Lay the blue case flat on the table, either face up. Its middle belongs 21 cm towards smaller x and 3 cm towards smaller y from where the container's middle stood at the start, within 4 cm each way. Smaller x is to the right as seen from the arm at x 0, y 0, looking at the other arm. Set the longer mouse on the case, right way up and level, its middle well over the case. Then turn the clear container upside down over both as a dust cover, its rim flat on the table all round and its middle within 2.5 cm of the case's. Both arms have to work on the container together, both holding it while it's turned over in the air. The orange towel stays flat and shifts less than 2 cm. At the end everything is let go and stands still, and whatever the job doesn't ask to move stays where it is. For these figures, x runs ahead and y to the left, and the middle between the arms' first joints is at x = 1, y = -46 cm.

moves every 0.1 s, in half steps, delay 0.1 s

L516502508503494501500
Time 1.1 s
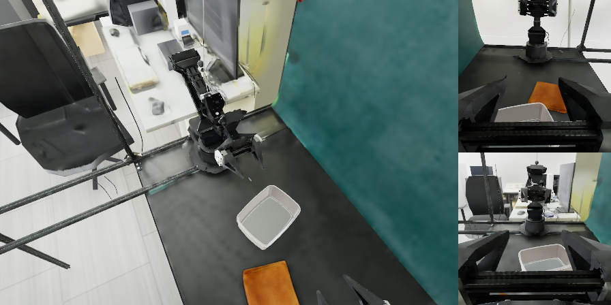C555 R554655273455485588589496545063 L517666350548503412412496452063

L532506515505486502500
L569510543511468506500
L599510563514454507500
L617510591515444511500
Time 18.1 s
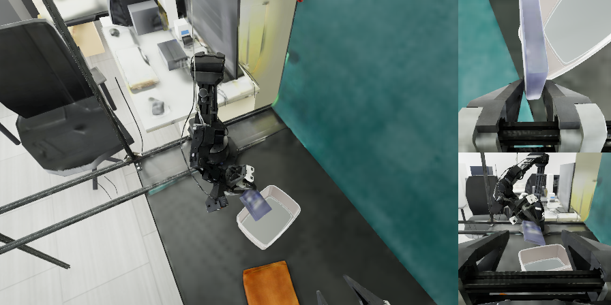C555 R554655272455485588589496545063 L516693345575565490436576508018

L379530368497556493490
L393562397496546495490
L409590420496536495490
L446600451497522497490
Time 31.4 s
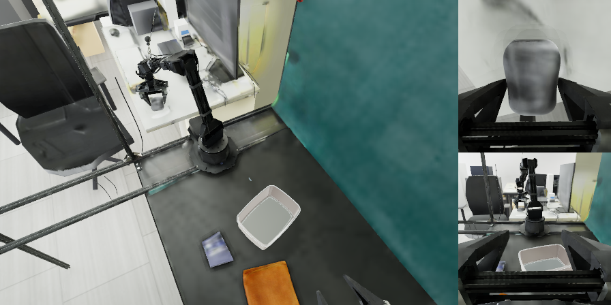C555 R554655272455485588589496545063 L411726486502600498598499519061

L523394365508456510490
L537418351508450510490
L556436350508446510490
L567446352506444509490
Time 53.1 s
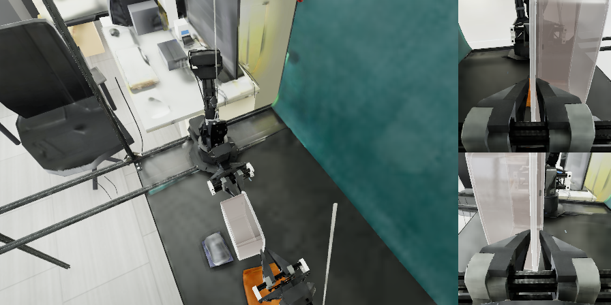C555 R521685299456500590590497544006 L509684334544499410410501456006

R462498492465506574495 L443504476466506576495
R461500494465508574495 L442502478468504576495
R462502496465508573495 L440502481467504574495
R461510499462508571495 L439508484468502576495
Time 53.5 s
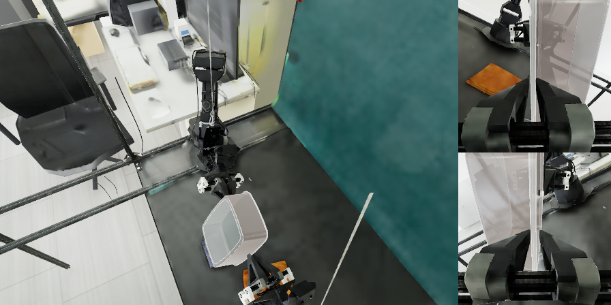C555 R513684295457499590578550537006 L500685330543501410423448463006

R460518501460510572495 L441514487470500575495
R456536503457510569495 L439528488473498576495
R454546504456508567495 L438540491477498576495
R459570506456508563495 L444562495478498574495
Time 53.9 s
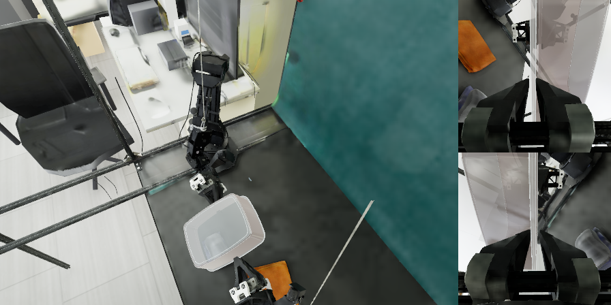C555 R504688294460503592544588516006 L491688329543506410462411476006

R460586508455506559495 L449580497482498572495
R471588509467504541495 L461582499489500552495
R482580509478502526495 L471578499494502533495
R495558509491502510495 L487558499499502513495
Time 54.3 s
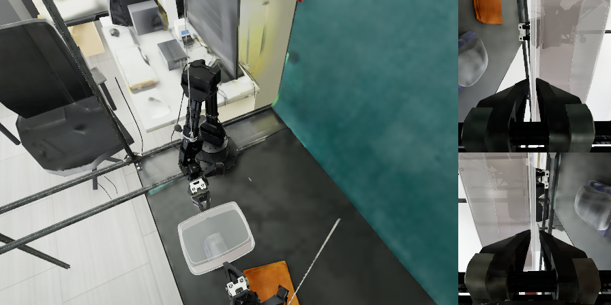C555 R496702293460512591509599490006 L483702328541514410504401487006

R500538511 L494540500
R504520509 L498520501
R504506509 L498510501
R506500510
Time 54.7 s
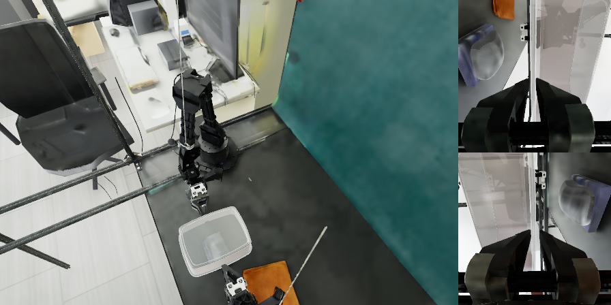C555 R495709293459514590505599487006 L482708328541515410508401487006

R506498510
R506498509
R504498509
R504498509
R506500509
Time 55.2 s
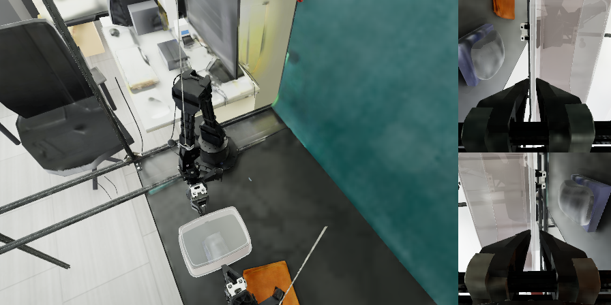C555 R495709293459514590505599487006 L481709328540515410508401487006

R506496509
R506496510
R506498509
R506496510
R506500510
R506498510
R506506510498500496495 L503508501504502498495
R506514510496500495495 L503516501507502501495
R506530510488502492495 L501534502513502506495
R509546511483502490495 L503550501520500507495
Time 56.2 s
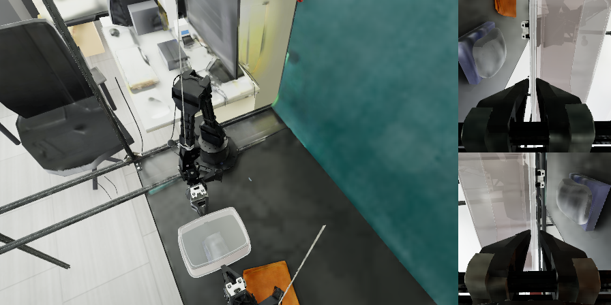C555 R495711293458516590507599486006 L481710328539517409508401485006

R509554511478502487514 L505558502525500509514
R512554513474504485500 L505558502528500510500
R509550511472504485500 L506554504531498511500
R510542513471504486492 L512550502533496512492
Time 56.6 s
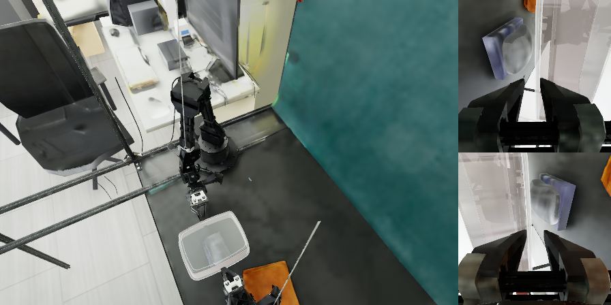C555 R495721292460532586515595471017 L479719328536532412514405471017

R508536514469504487491 L513544501533496512491
R507528512469502489495 L513536501531496513500
R501522508470500490500 L512532502531496513500
R499516507472500490500 L510530503531496513500
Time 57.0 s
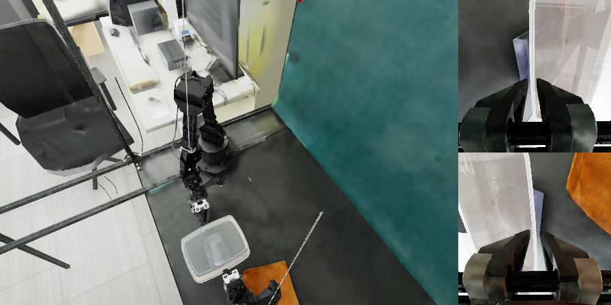C555 R497730293466553578523585453008 L480727328533551421521414453008

R497510508475502491500 L507526501529498514500
R498508505475502493500 L509524501527498513500
R496502506481502497500 L509516501519496510500
R496498506487502501500 L509510501512496508500
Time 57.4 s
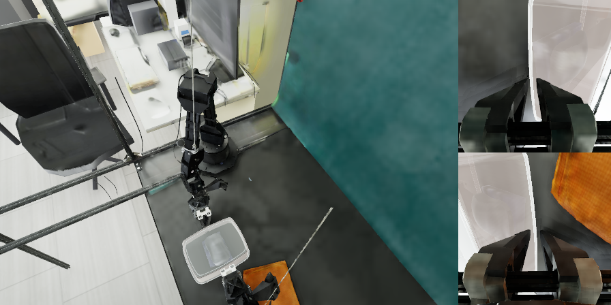C555 R497735293471567568530574440008 L480733329529567431527426439008

R496494506 L506502500506498504500
R498492505 L509498501
R496490506 L508496499
R498490505 L508494499
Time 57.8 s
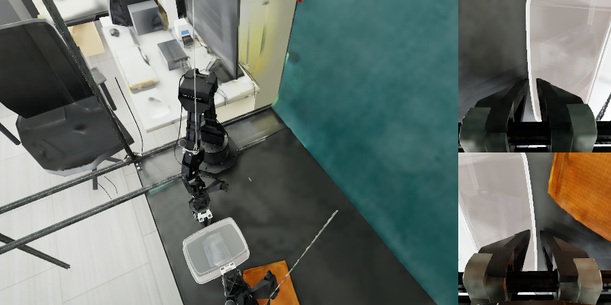C555 R497735294472570566529571436008 L480734329527571435528429435008

R498490505 L508496499
R496490506 L507496497
R498490505 L508498499
R498490505 L508498499
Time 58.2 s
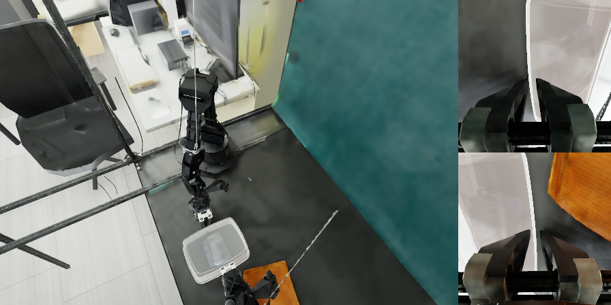C555 R497735294472570565529571436008 L480734329527571435529429435007

R499490507 L506498500
R496490506 L506496498
R498490505 L506498500
R498490505 L507496497
R498490505 L506498498
R498490505 L506498500
R498492505 L506496498
R498490505 L506498498
R500490500 L503498503
R501490497 L501498508
R504490490 L499498513
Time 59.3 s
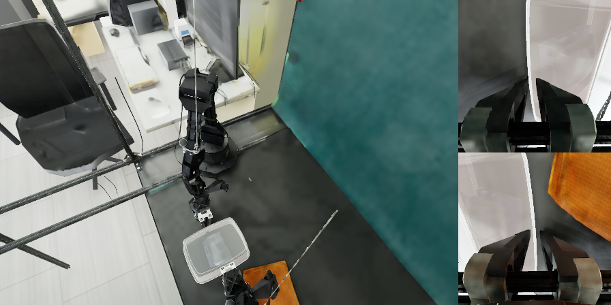C555 R497735294472570565529571436008 L480734329527571435529429435007

R507490484 L497500519
R512478471504498500500 L488490533
R516468459504498500500 L478482548
R512432454513496506536 L476446542503504501537
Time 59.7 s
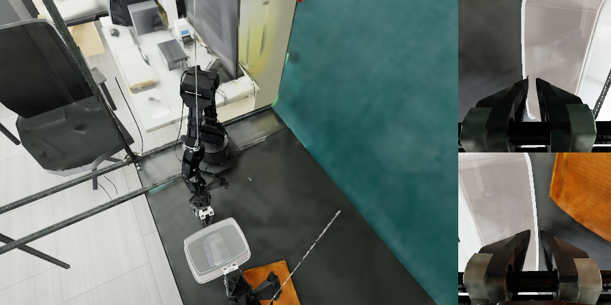C555 R499733293472569567528572437008 L481731330529569434530428438007

R506402457521496509536 L481416534504504500537
R502394467523496510522 L486410525503500503523
R504402472523496508500 L485416517502498506505
R501432476517496504500 L482440509502500506500
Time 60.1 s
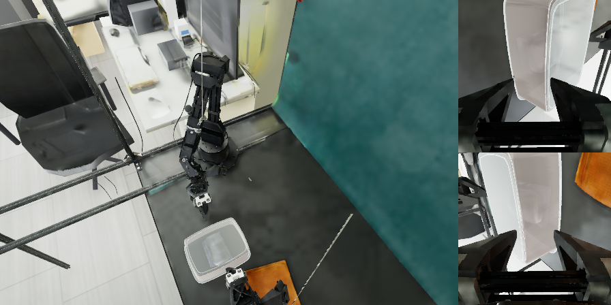C555 R500716289469559575523581446043 L480715335530569434528427437043

R503458480512496502500 L483462507502500506500
R499482481504496500500 L482486503
R500496483 L481500501
R497504482501494497500 L480506499503506501500
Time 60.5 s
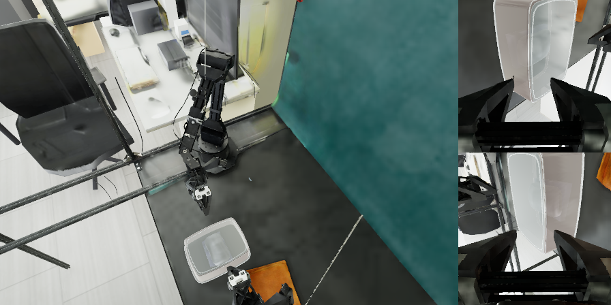C555 R501708288467553579520585451043 L480708336530569434531428438043

R498506484500494496500 L483508500503508501500
R498508484 L482508499503508501500
R496506484 L483508500502506499500
R497504486 L487508501
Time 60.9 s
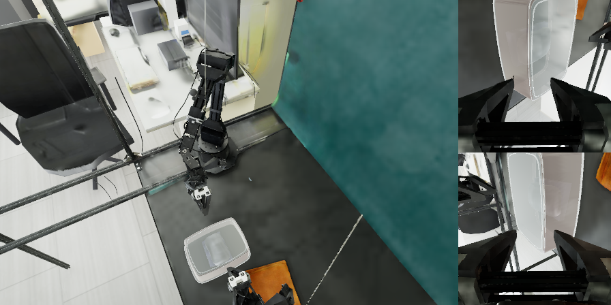C555 R501708287467553578521585452043 L479708336529570434530428437043

R499502492 L491506499
hold
hold
hold
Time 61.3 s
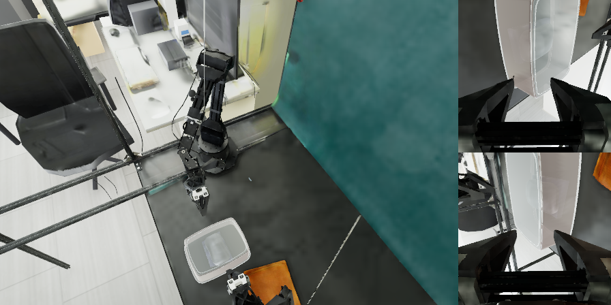C555 R500708286466553578523585452043 L478708336528570434529428437043

hold
hold
hold
hold
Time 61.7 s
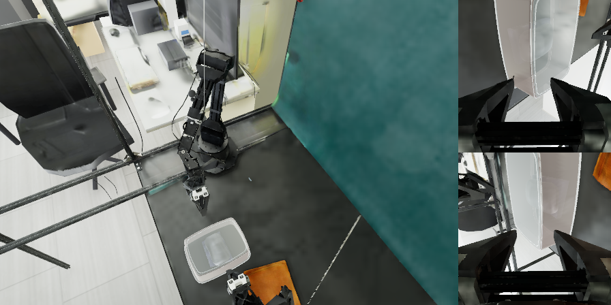C555 R500708286466553578523585452043 L478708336528570434529428437043

hold
hold
hold
hold
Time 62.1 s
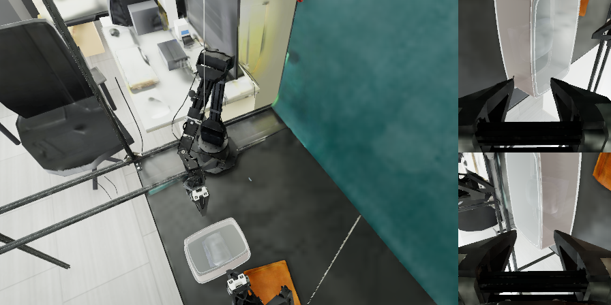C555 R500708286466553578523585452043 L478708336528570434529428437043

hold
hold
hold
hold
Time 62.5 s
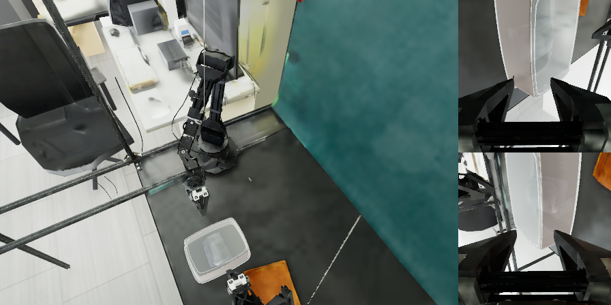C555 R500708286466553578523585452043 L478708336528570434529428437043

done
